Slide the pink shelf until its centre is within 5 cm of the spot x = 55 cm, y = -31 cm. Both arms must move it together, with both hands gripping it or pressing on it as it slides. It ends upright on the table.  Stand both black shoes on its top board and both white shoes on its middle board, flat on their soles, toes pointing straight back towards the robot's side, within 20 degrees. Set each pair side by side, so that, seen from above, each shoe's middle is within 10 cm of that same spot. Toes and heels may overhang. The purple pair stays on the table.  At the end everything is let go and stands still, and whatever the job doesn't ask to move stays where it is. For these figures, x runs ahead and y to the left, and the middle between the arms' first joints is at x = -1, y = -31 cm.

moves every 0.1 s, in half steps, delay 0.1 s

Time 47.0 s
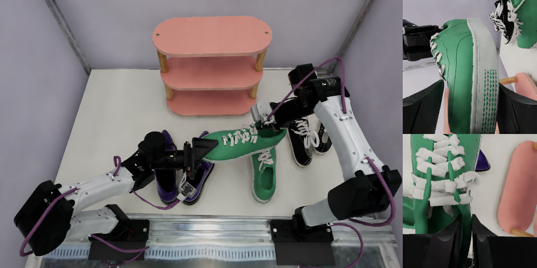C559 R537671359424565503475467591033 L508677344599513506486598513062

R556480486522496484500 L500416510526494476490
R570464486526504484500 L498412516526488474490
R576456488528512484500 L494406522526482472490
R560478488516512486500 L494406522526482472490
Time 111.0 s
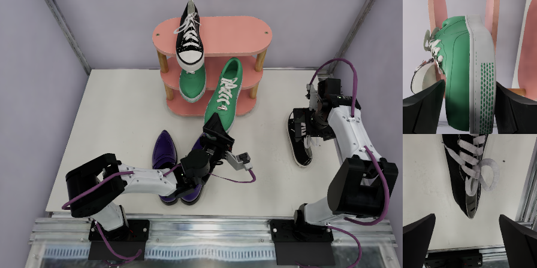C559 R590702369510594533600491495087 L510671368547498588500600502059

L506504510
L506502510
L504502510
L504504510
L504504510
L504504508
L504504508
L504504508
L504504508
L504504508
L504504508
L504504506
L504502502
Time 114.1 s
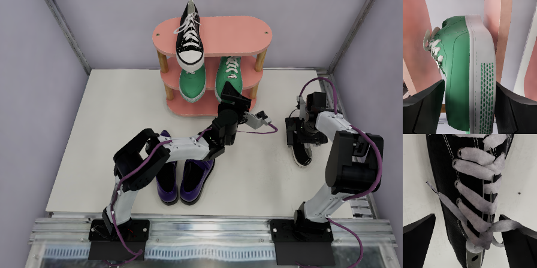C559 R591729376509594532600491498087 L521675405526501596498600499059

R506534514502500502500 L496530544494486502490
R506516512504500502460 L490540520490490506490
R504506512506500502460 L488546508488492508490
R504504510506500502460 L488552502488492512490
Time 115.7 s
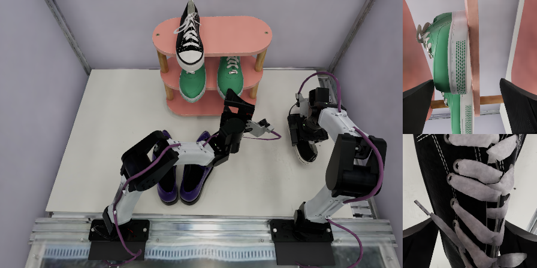C559 R590719374505595531599491510073 L521684395525508596493600494089

R446422514526452506490 L472516400486532520500
R456430516524460506490 L472520422486528520500
R450432510524456506490 L468520422484536522500
R444438504522452508490 L468532418482542526500
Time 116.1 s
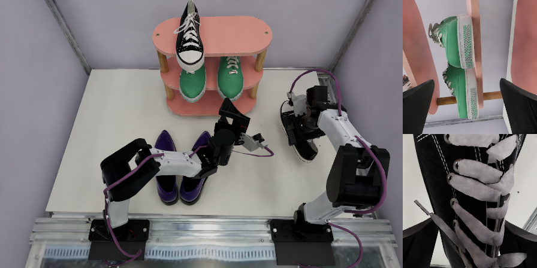C559 R584713373498593536596492528073 L518678385537508593493600494089

R454446504518460506490 L468556426480536530500
R446442502520456508490 L466552422480542532500
R442440498520452508490 L464554418480546532500
R452448502520460508490 L466568430480538534500
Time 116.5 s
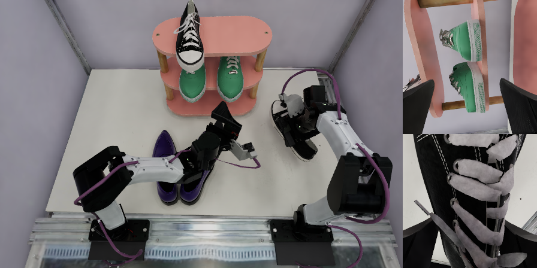C559 R578709371490593536589492546073 L514676375554513583488599493089

R444442500520456510490 L460562424480542532500
R440438498522452510490 L458562426480546532500
R448446502520460510490 L456578436480538534500
R442438500522456512490 L454568430480540532500
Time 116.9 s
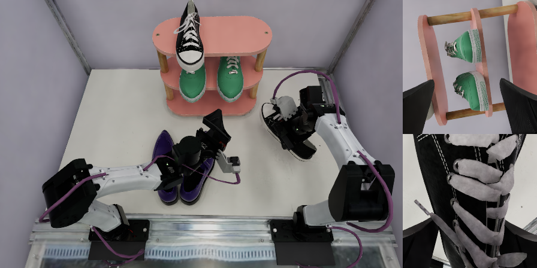C559 R571705367480592535577492564073 L508671365570515569485599494089

R440434500522454512490 L458566422480546532500
R448438504522460512490 L460582430480540534500
R440432504522456514490 L456574424482542532500
R440428506524454514490 L460576418482546532500
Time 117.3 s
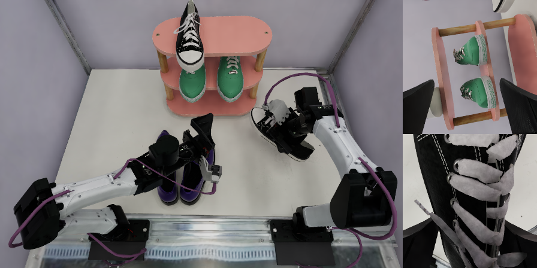C559 R566703363473591531564493576073 L502665357582515556483599497089

R442428508522458514490 L464588424480542534500
R440428504522456516490 L462576418482544530500
R440430500522456516490 L464574414482544530500
R440432498520458516490 L464576416482544530500
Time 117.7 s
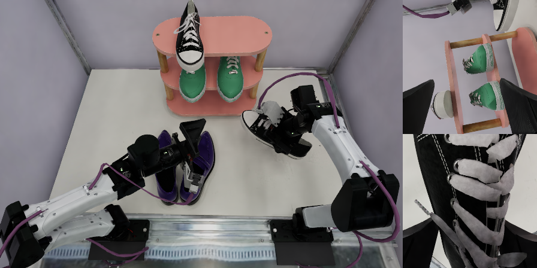C559 R562699362468590528551492585073 L497661349589516542482598502089

R434428492520452516490 L460560420486540526500
R428424490520448518490 L462546424488538524500
R438432494520456518490 L474548440488530522500
R434432488520452518490 L482544458488522520500
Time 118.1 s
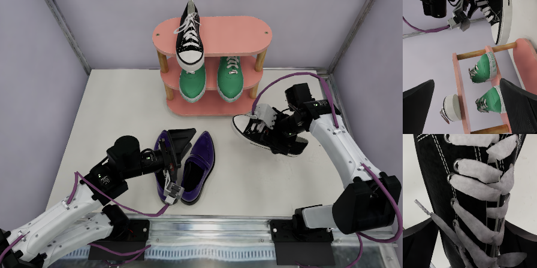C559 R555694359460589522531491595073 L490655339595515528482598510089

R432430484518448518490 L490552472486514518500
R424422480518442518490 L494564486482508520500
R418420478518438522490 L496564490482504518500
R418426474514436522490 L498562492484504518500
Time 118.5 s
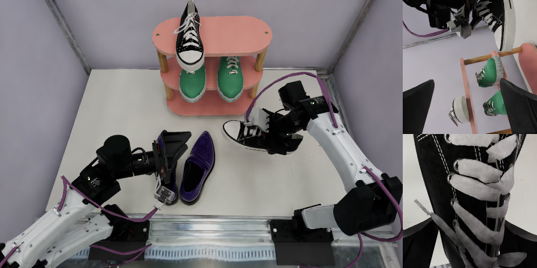C559 R549689356455588516510487599073 L489655337596515524482598511089

R424436472510440520490 L498562494484502518500
R438448478508452518490 L498562496484502518500
R444450482508460518490 L498562496484500516500
R448452484506466518490 L498562498484500516500
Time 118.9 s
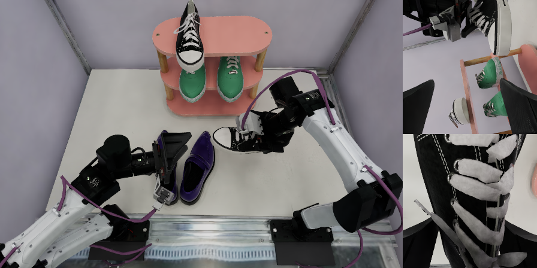C559 R542684353452587507486485598073 L489655337596516523481598512089

R448450486506468518490 L498562498484500516500
R448454488506470520490 L498562498484500516500
R458460488504478520490 L498562498484500516500
R460460490504482520490 L498562498484500516500
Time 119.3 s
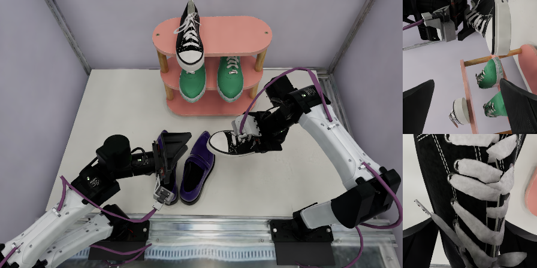C559 R539682352451587501474484595073 L489655337596516523481598512089

R460458492504484520490 L498562498484500516500
R456456492506482520490 L498560498484500516500
R456458492504482520490 L498556498486500514500
R460460492504486520490 L500548500488500512500
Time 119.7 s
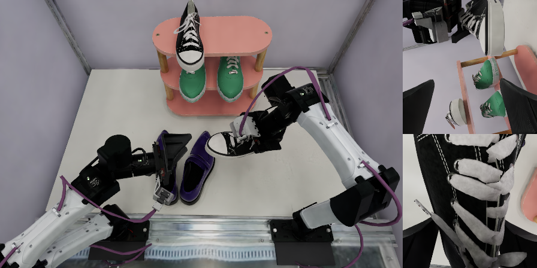C559 R537680351451587500468483593073 L489657336595519523478597509089

R464462494502490520490 L500540500490500510500
R468466494502492520490 L500538500492500510500
R468466494502492520490 L500536500492500508500
R470466494502494520490 L500534500492500508500
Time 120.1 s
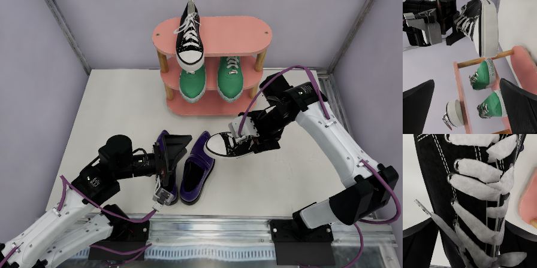C559 R536680351451587499467482593073 L489658336595520523477597508089

R470466494502494520490 L500532502492500508500
R470466494502494520490 L500532502492500508500
R470466494502494520490 L500532500492500506500
R470466494502494520490 L500530500494500506500
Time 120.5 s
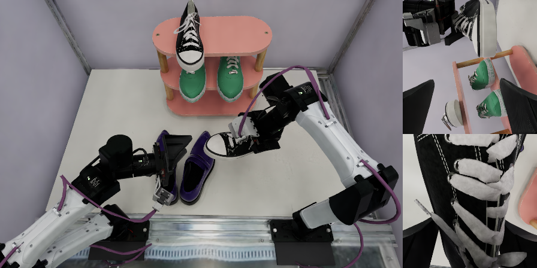C559 R536680351451587499467482593073 L489659336595521523477597508089

R470466494502494520490 L500528498494500506500
R472470494502494518490 L500528500494500506500
R478478494500496514490 L500528500494500506500
R486486494500496510490 L500528498494500506500
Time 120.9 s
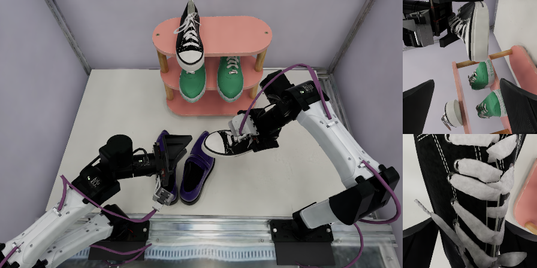C559 R534677351446584499467480592073 L489659336595521523477597508089

R490490496500498506490 L500528498494500506500
R492492496 L500528498494500506500
R494492496 L500530500494500506500
R494494496 L500528500494500506500
R494494496 L500526500494500506500
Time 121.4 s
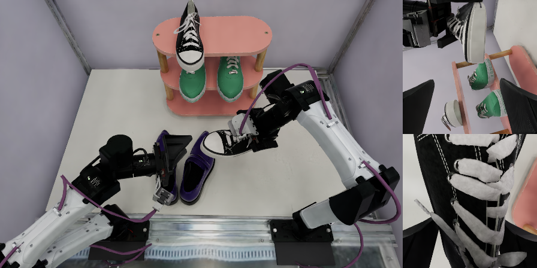C559 R533677351445584499466479592073 L489659336595521523476597507089

R494494498 L500524500494500504500
R494494498 L500524500494500504500
R494494498 L500522500494500504500
R494494498 L500522500494500504500
R494494498 L500522500494500504500
R494494498 L500522498494500504500
R496494498 L500522500494500504500
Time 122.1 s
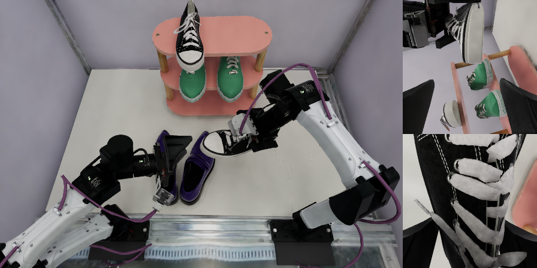C559 R533677351445583498466479592073 L489660336595522523476597507089

R498496498 L500520500496500504500
L500516500
L500516500
L500516500
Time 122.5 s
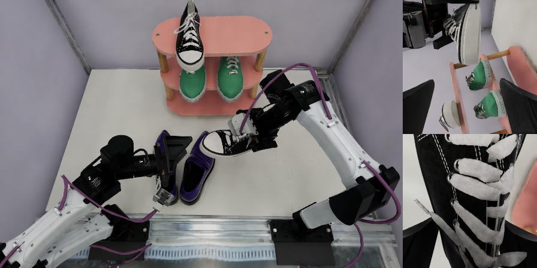C559 R533676351444583498466479592073 L489660336595522522476597507089

L514514508494504508500
L526510518492508510500
L548502532492508510500
L562480542496506506500
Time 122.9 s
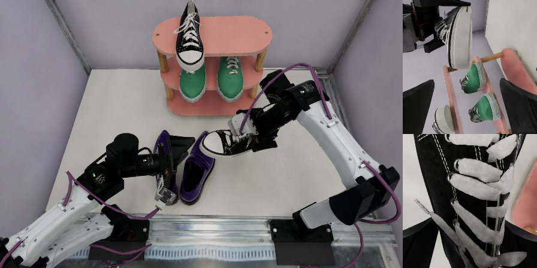C559 R533676351444583498466479592073 L492666339593530519469595501089

L576468536
L588466528508502494500
L568462518512500490500
L562464516510498488500
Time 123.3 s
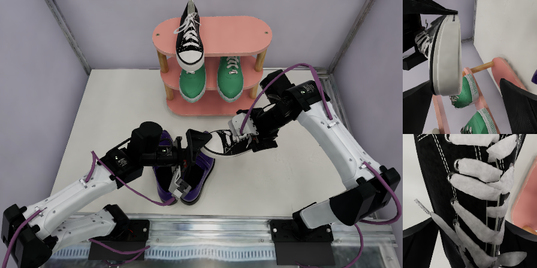C559 R533676351444583498466479592073 L503670343592536514464593499089

L560474512506498490500
L558480508504500492500
L550486504
R496500502 L528482504500498494460
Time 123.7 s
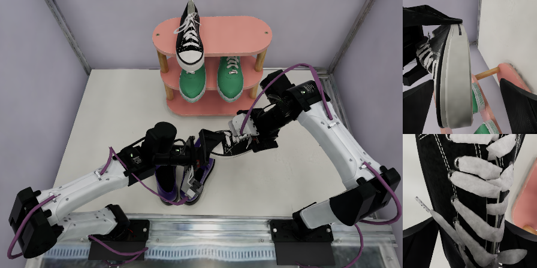C559 R533676351445583498466479592073 L511671344593535513465594501089

R496500502 L516482502500496496460
R496498502 L510488502496496498460
R496498502 L506502500494496502460
R496500502 L506502500494496502460
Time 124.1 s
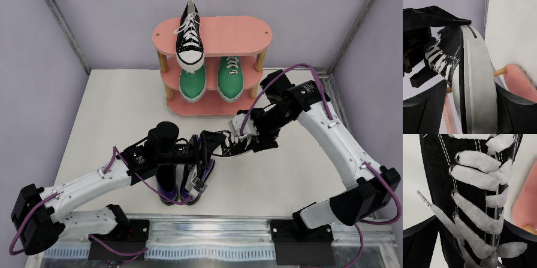C559 R533676351445583498466479592073 L512668344594531514468595504053

R494500500 L506504500494496504460
R496500500 L506504500494496504490
R496500500 L506504500494496504490
R496500500 L506502500494496502490
L506498500
R500504498498500500490 L508486500500498496490
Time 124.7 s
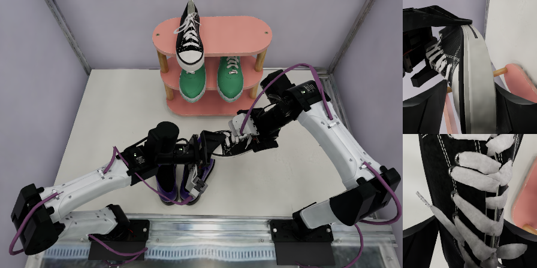C559 R533676351445583499466479592073 L512668344594531514468595504052

R502508498496500498490 L510472502504500492490
R510502494498498496516 L512458502508500488490
R518498492500496494516 L512442502510500484490
R534472492510496498516 L512438502512500484490
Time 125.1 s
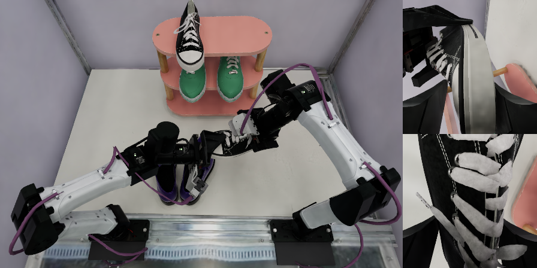C559 R533676350443582498466478591086 L512669344593533514467594502048

R552450494520496498500 L512424502516500478460
R554456494518498494500 L512410502520502474460
R564456496520506494500 L512406504520500474460
R568464498516512492500 L510406506520500474490
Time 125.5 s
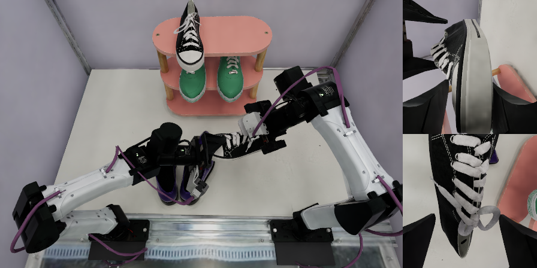C559 R537665350438578509466463586087 L512671344593535514464593500048

R568472504512516492500 L510406508520500474490
R582478506510530490500 L506398516520490470490
R590492504506540490500 L504388524520482468490
R602510500500550488500 L498368534522468464490
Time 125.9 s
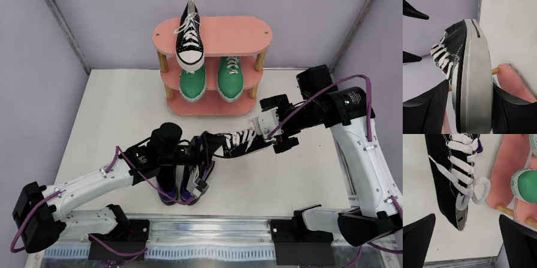C559 R545658351437574525476452584087 L512672345592536517464593499048

R608526498494558488500 L492344540526458458490
R580542502486544488500 L494342536526464456490
R556546508484532486500 L496340530528474454490
R536544514482520486500 L498346522528484456490
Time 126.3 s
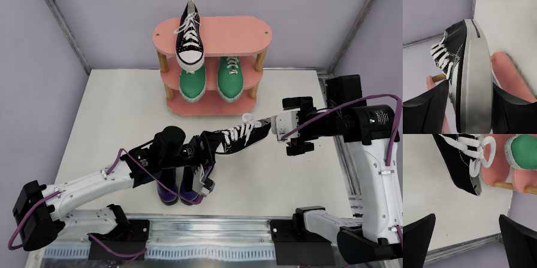C559 R555655349441571540493447585087 L511671349588537531464593494048

R532544512482516484500 L502352514528492458490
R532544512482516484500 L504356508528496460490
R558544510484532486500 L500332514530482452490
R558544510484532486500 L500332514530482452490
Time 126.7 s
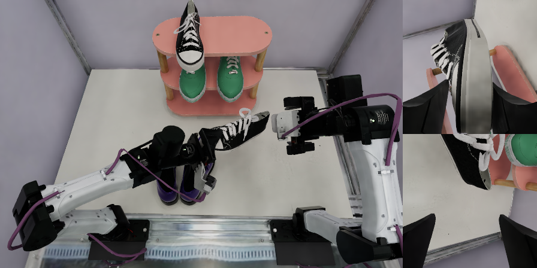C559 R555656350442571539494448585087 L510670350587536534464593493048

R554542508486528486500 L500334512530484454490
R540538508486520484500 L498342512528490454490
R534538508484516484500 L498350510526494456490
R532540508484516484500 L500354506526496458490
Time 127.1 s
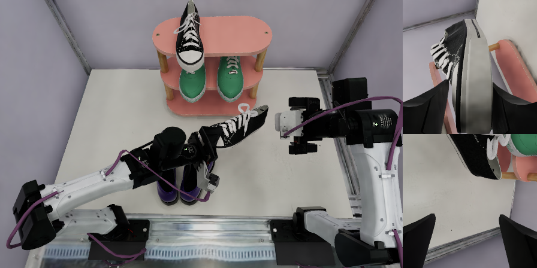C559 R558656350444571543500448585087 L510667351585534539466594493048

R534540508484516486500 L502354504526498458490
R532540508484516486500 L502354504526498458490
R532540508484514486500 L502356504526498458490
R558542506484530486500 L496332512528482452490
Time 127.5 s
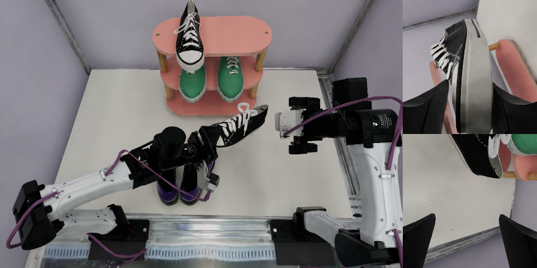C559 R558656350445571543500448585087 L510667351585534539466594493048

R558542506484530486500 L496332512528482452490
R554542506484528486500 L496334510528484452490
R540538506484520486500 L496344510528490454490
R562542506484534488500 L488334518528476452490
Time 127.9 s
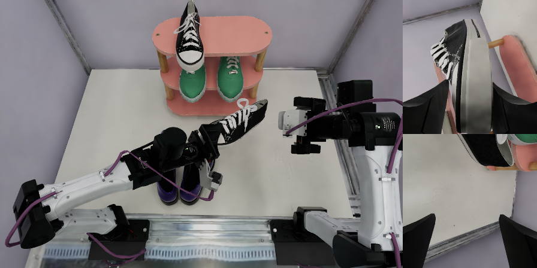C559 R561656350447571547505448585087 L510664352584531545469595493048

R560542506484534488500 L490338514526480454490
R556542506484530488500 L494338510526484454490
R540536504484520486500 L494352510524490456490
R562540506484534488500 L488344516524476452490
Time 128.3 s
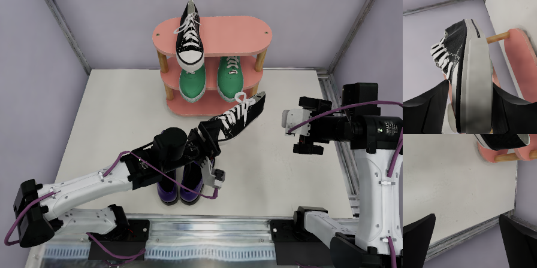C559 R565657350451570551512447584087 L510659353582528550471596494048

R560540506484532488500 L490348514524478454490
R556540504484530488500 L492350510524482454490
R570538504486538490500 L488344520524472452490
R562540504484534490500 L488354518522476456490
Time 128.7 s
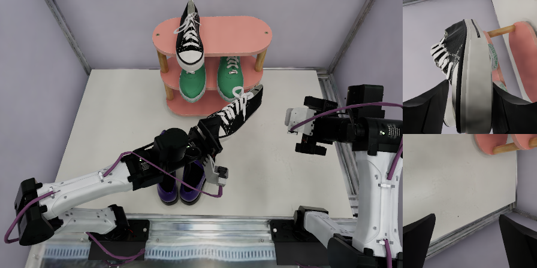C559 R568657351454570555518447583087 L509656354578525557473596494048

R586542504486548490500 L486344522522464454490
R568538504484538490500 L484352518520470454490
R586538504486548492500 L480344524522460454490
R600536504488556494500 L478342528522452454490
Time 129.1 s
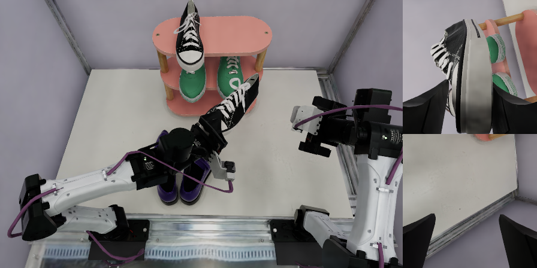C559 R574657351462569562530446579087 L510651356571522567476597494048

R588536502486550494500 L478354524520460454490
R592538502486554494500 L480354522520460454490
R596534502488556494500 L478356520518460454490
R610536500490564496500 L486358516518466456490
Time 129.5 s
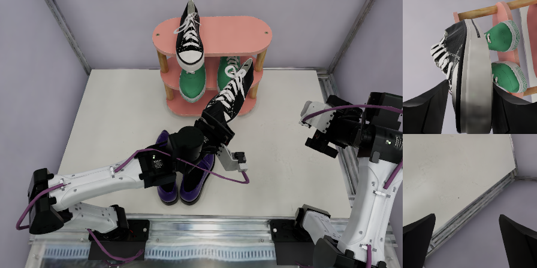C559 R585658351477567571547444568087 L511642360558516580480598495048

R614534498488564496500 L490368510518474456490
R600534498488556496500 L484384504516482458490
R586534498488548496500 L482396502514486460490
R576536496486544498500 L482400500514490462490
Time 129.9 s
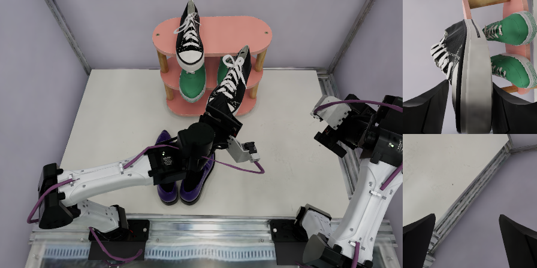C559 R594658352490565575559443557087 L512639361553513584482598496048

R570536494484540498500 L482402498514494462490
R566534492484538498500 L484404496514494462490
R562536492484534498500 L484404496514496462490
R558538492484532498500 L484404496514496462490
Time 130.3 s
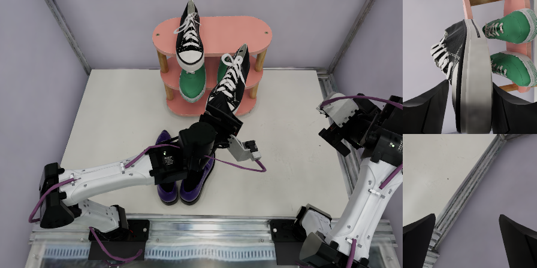C559 R598657352497564577565443550087 L511639362552513584482598496048

R558540490482530498500 L486404496514496462490
R556542490482530500500 L486404496514496464490
R554540488482530500500 L486406496512496464490
R548540490482526500500 L486406496512496464490
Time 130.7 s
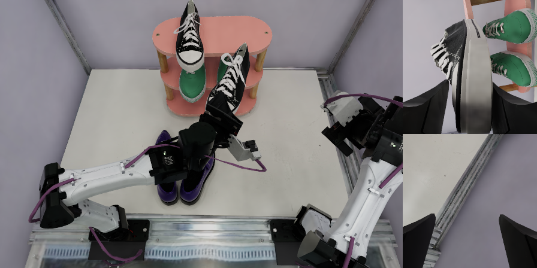C559 R601658352502564577568443546087 L511638362552512584483598496048

R544540490482522500500 L486406496512496464490
R540540490482520498500 L484410496512496464490
R540540492482520498500 L484410496512496464490
R536540492482518498500 L484412496512496464490
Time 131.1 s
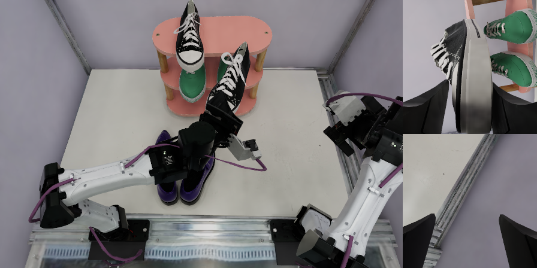C559 R602658352503564577569443545087 L511638362552512584483599496048

R536538492482520498500 L484412496512496466490
R538538490482520498500 L484412494512496466490
R538538490482520498500 L486412494512496466490
R538538490482518498500 L484412496512496464490
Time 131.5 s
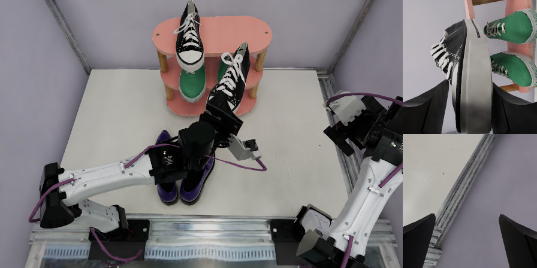C559 R602658352503564577569443545087 L511638362552512585483599496048

R536538490482518500500 L484412496512496464490
R534538490482518500500 L486412496512496466490
R534538492482518498500 L486412496512496466490
R534538492482518498500 L486412496512496466490
R534538490482518500500 L484412496512496464490
R536538490482518500500 L484412496512496464490
R536538490482518500500 L486416494512496466490
R534538492482518500500 L486424494512498468490
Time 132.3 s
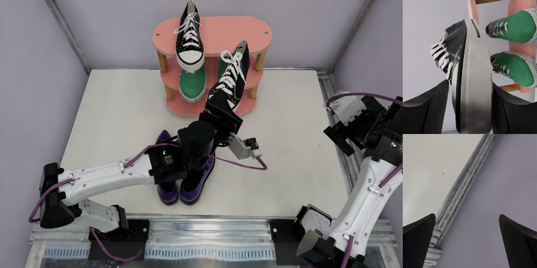C559 R602658352503564577569443545087 L511636362552510585485599497048

R534538492482518500500 L488426494510498470490
R534538490482518500500 L488426496510498470490
R534538490482518500500 L488428496510498472490
R534538492482518500500 L488430496510498472490
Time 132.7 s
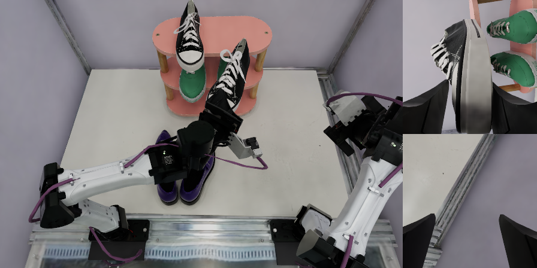C559 R602658352503564577569443545087 L511635362552509585486599497048

R534538490482518500500 L488432496510498472490
R534538490482518500500 L488434496510498472490
R534538492482518500500 L488432496510498472490
R534538490482518500500 L488434496510498472490
R534538490482518500500 L488434496510498472490
R534538490482518500500 L488434496510498472490
R534538492482518500500 L488432496510498472490
R534538490482518500500 L488432496510498472490
R532534490482516498500 L488436496510498474490
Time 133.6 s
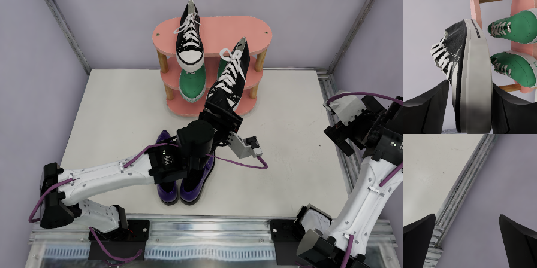C559 R603659352503565576570444545087 L511634362551508585488599498048

R528528490486514498500 L490440494508500476490
R528524488486514496500 L490444494508500476490
R526524490488514496500 L490444494508500478490
R526524490488514496500 L490444494508500478490
R526524490488514498500 L490444494508500478490
R526524490488514498500 L490444496508500478490
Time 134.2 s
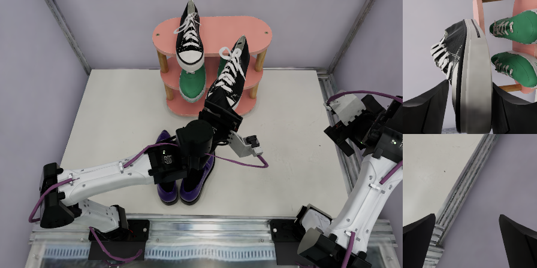C559 R603660352504566575570445545087 L511634362551508586488599498048

R526524490488514498500 L490444496508500478490
R526522490488514496500 L490448496508500478490
R526522490488514496500 L490454496508500480490
R526522490488514498500 L490458496506500482490
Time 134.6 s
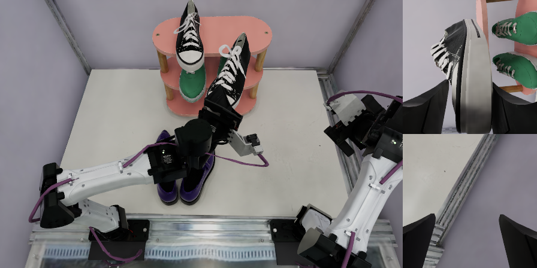C559 R603660352504566575570445545087 L511631362551505586491600499048

R526522490488514498500 L490460496506500484490
R524522490488514498500 L490462496506500484490
R524522490488514498500 L490462496506500484490
R524522490488514498500 L492462496504502484490
R524522490488512496500 L492460498502504484490
R524522490488512496500 L494454508502504482490
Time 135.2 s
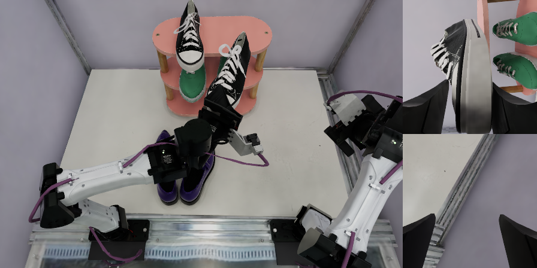C559 R604660352504566575570445545087 L511631362551505586492600499048

R522520490488512498500 L494448516500504480490
R520518492490510498500 L498450544502498482490
R520518492490510498500 L502462574502492486490
R520516492490510498500 L504480566502492490490
